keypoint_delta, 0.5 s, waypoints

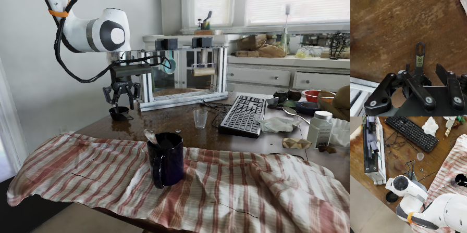R -206 273 785, -1 100 0, -80 -1 -59, 56. Camera 337, -1 37 93, 100 3 0

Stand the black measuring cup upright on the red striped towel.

R503525504506500504498501499
